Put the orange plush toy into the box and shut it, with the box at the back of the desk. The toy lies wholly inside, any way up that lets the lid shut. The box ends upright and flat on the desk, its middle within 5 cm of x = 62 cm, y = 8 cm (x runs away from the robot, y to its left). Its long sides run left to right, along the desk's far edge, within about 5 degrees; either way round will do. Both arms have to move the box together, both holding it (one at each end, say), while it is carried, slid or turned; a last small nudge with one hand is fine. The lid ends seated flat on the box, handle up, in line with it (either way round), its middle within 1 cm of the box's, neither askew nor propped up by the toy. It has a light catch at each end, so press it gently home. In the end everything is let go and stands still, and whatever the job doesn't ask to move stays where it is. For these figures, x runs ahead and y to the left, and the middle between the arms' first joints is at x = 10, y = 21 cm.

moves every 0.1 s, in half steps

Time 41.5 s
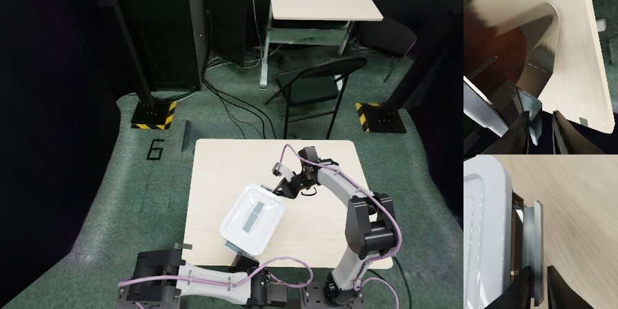C555 R539717351436577504549537579012 L504717293490575565456556429017

R498506499498500499495 L504500501500500500494
R497500501500500500495 L504500498498500499494
R499500502501500498495 L501500496498500499495
R502500501501500498495 L501500496496500499495
R502500501501500498495 L499502494496500499495
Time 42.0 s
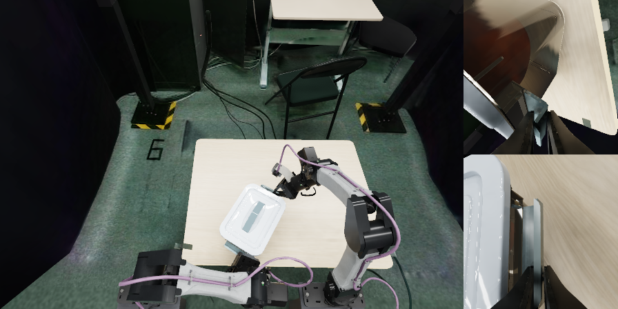C555 R539718351436577503549538578008 L505717294491574567456557430010

R502500501501500498507 L499502494496500499495
L499502494496500499495
L499502494496500499507
L501502496
L501500496
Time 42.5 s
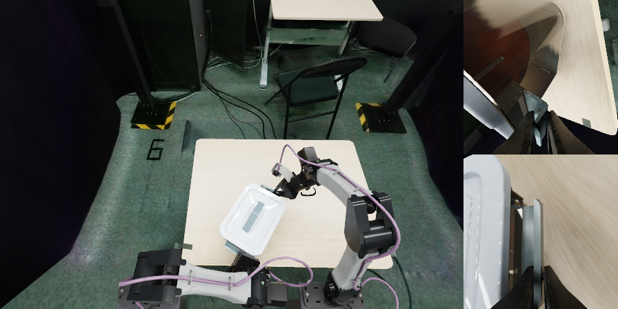C555 R539718351436577503549538578008 L505717294490574566456557430010

hold
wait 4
R502488501 L499490497
R500478500 L499478497
R500466500 L498468499
R502456501 L499458502
